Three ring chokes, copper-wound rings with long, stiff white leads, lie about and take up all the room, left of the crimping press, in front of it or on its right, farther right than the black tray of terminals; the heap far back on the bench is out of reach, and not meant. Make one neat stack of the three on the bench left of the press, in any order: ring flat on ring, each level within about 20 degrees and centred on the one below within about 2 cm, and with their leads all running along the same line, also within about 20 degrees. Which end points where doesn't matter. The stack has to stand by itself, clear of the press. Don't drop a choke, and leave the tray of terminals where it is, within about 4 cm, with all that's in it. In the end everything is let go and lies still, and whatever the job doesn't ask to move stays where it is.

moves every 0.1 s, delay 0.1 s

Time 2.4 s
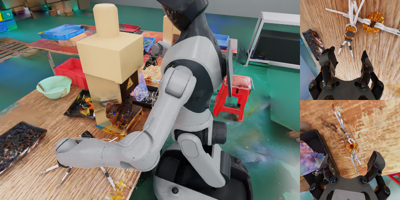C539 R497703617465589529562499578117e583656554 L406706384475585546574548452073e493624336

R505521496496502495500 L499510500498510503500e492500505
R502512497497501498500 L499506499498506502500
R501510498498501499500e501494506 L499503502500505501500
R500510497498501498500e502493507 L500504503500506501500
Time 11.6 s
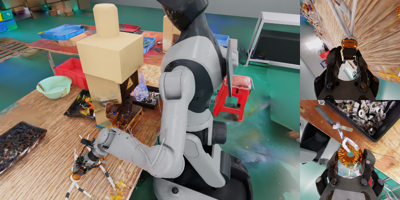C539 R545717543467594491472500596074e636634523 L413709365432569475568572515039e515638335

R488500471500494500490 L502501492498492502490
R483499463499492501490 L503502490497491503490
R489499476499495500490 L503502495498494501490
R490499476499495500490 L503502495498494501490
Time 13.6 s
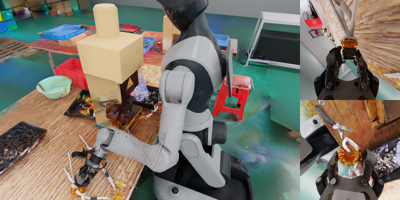C539 R518717492473594479436499577074e610661526 L419714350453557433545581537039e514656353

R486504469499494500490 L504505493497492501490
R482503461498492501490 L505507491497490501490
R489502474499495500490e480511496 L501503495497494501490
R489504475499495500490e479510497 L501503497497495500490e501511520
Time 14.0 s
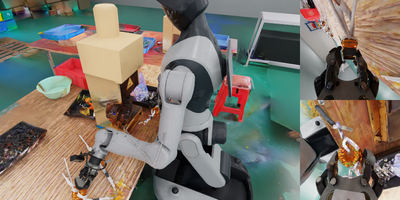C539 R512718482475594477430499572074e602667522 L421716347460555427539583540039e514661360

R486508471500493500490 L502505495497493500490e501513525
R484508463499492500490 L505509495498491500490
R489503474499495500490 L502504496498495501490
R490509476499496500490 L500503498498497500490
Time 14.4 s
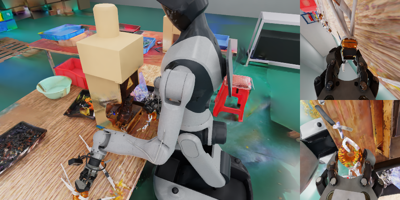C539 R507721472477594475425499566074e593671519 L422718345467553422535584542039e513664367

R489516475499495500490 L501504497497497500490e501508521
R490516471498494499490e479506493 L501505498497496500490e502509524
R492510478499496500490e482504496 L503507500499496500490
R495511486 L501506500
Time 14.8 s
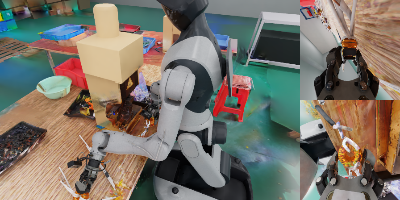C539 R503727465479594474421499561074e587673516 L422720344471551419532585542039e513666373

R498513491 L500506499498499500490
R501513493500498499490 L500506500498498500490e500505519
R500509493 L499504501e501506522
R500507493 L500506502
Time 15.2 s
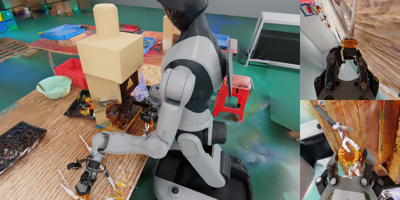C539 R502732463479594474420499560074e585674516 L422722344473550417530586542039e512667377

R500506494 L501505500
R501506495 L499503501
R501505495 L499502501e502503513
R501505495 L499503501e502503516
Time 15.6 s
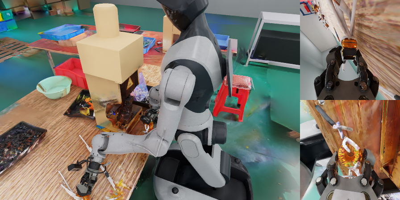C539 R501735463479594474420499560074e584674516 L422725343474550417530586542039e512668380

R502505495 L501505502
R502503495 L500503501
R502501495499500500526 L499501501499501499514
R501501496499500500526 L500500501499501499511e501501505
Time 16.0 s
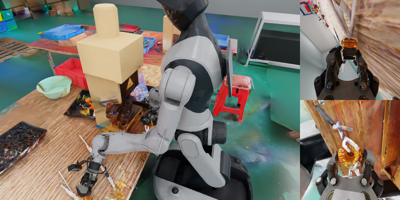C539 R501736462479594473420499560075e584674516 L422726344474550417530586542039e512668384

R502501496500499499522 L500500501499501499509e501501505
R504502497500499499506 L501502503
R504502496 L501502503
R503502497 L501502502
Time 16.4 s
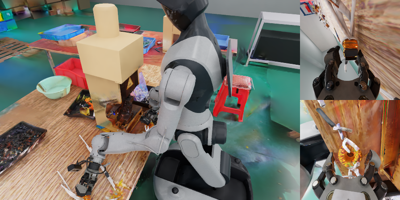C539 R501736462478594473420499560099e584674516 L422725343474549417530586541049e512669385

R502501499
hold
hold
hold
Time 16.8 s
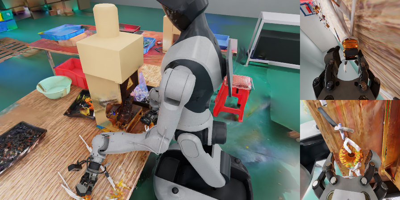C539 R501736461479594473420499559099e584674516 L422726344474549417531586541049e512669385

hold
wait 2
R500493500 L501497504
R500486499 L503494509
R499478499 L504489514502501501500
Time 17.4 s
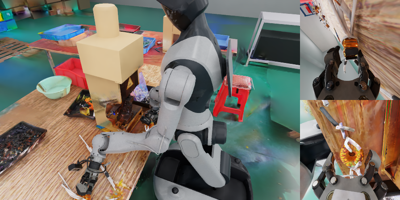C539 R502736461480594473419499559099e584674516 L422726344474549417531586541049e512669385

R499474500 L504486518503503501500e517504514
R499470503 L503487513507506501508e523504511
R500468506 L503491507511507501508
R503472515498499502500 L503489498513508501513
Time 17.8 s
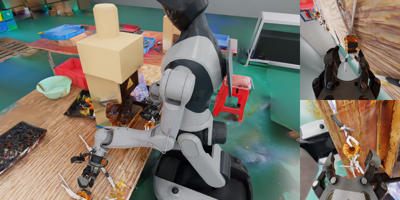C539 R502724462480594473419500559099e585673516 L423721351468555423534583545053e520670388

R507477523498498502500e508493529 L502490499515509501509
R510484532499498502500e510490538 L501488495515508501513
R509486534499498503500 L500488494515507501509e514499494
R511489536499498502500 L499488492515506502513e510499495
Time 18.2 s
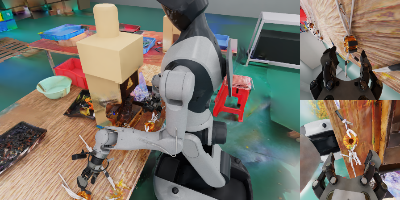C539 R506715470478592468417500556099e588671525 L424718351459571442541571557069e528670384

R512491535499497502500e514479543 L500490492517505502509
R512493536499498502500e513474547 L500491491517504501513
R512494538500498502500 L499489488516503501509
R513494537500497502500 L497490489517503501512
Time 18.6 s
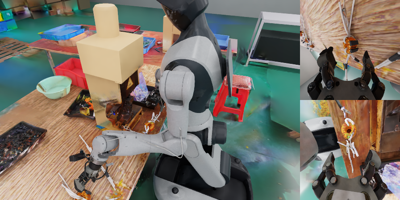C539 R510711480477590464416500554099e593664539 L424715350455581463546557568082e530670382

R513495536499497501500 L496490489517502502509e494495475
R513496537499497501500 L497491488517500501513e493493470
R513496537499498501500e517457532 L501494485516501498509
R515497537499498501500e515454530 L499494486517500498513
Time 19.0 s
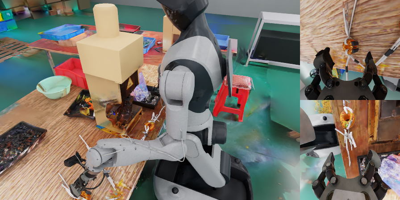C539 R515708493477588459413500550099e601651552 L423712348454588488549537579097e527668375

R515497537500497501500 L497493486517498498509e487489472
R516498537500497501500 L497494486517497497506e489485463
R515499535500497500500 L500497484514498495500
R512502524 L500499490509499496500
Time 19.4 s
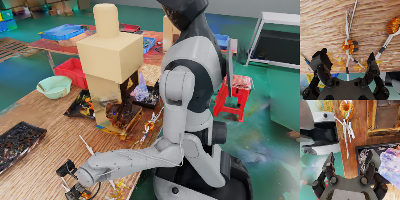C539 R520706507475585454411499546099e607632562 L422710343458590513549510587110e521664364

R509501519500498500500 L498498492507499497500e496486475
R507499517e502477507 L499499494508499496500e497482470
R507501519500499500500e503481505 L502501491506499495500
R507501515 L501501493505499496500
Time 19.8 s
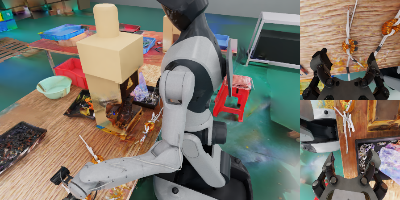C539 R523705515476585453410499544099e609622565 L421709341462589524547497588110e518658355

R504501510 L500499496504499498500e500486481
R501500504 L499499495506499496500e495479475
Re495490506 L503502492507500492500
Re492487508 L501502491507499492500
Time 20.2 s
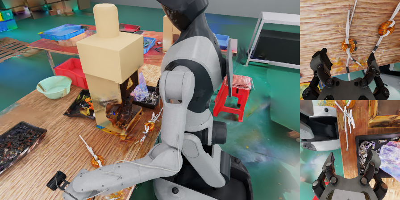C539 R525705518476585453410499543099e610620565 L421709339466589532546486588110e516653348

L498499495505500496500e490482484
L499500495504500495500e489478482
L503503492504500491500
L501502492506500490500
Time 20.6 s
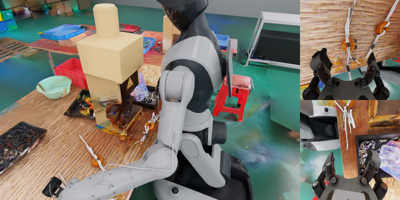C539 R525705518477585453410499543099e609618567 L421710337474588539543474586110e510645342

Re494492506 L498499495505500494500e479480492
Re494492505 L498499498e492486492
L502501497
L502501499
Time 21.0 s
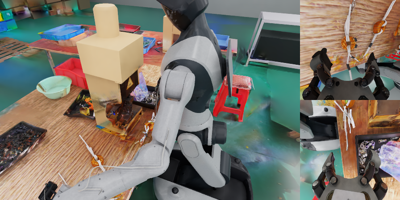C539 R525705518477585453410499543099e608616568 L421710336480587544541467585110e503640340

hold
hold
hold
hold
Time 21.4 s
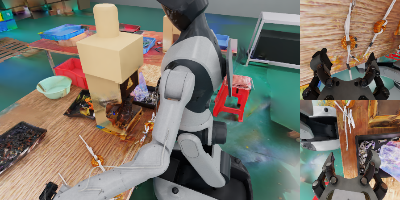C539 R525705518477585453410499543099e608616568 L421710336480588544541467585110e503640340

hold
hold
L496514505499500499500
L492527510
L493524513501499499500
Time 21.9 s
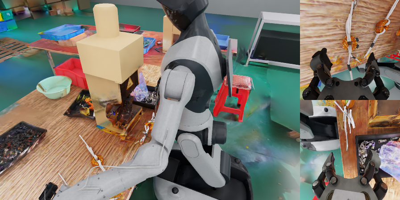C539 R525705518477585453410499543099e608616568 L420713336481588542541468585110e502640341

L497521511e492498502
L499522509e495497501
L507524504
L505520505
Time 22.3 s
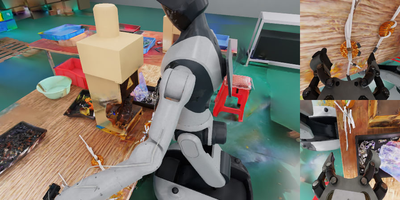C539 R525705518477585453410499543099e608616568 L419722340481588543540467586110e499641343

L504518507
L504517507
L502510504500500499460
L501504503500500499460
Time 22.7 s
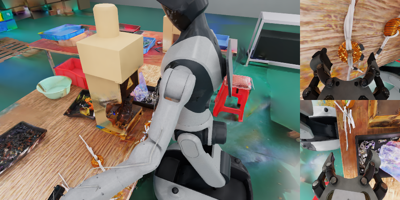C539 R525705518477585453410499543099e608616568 L421729341481588543540467586105e498643345

L499500502500500500460
L500500501500500500460
L500501501500500500460
L500501501500500500460
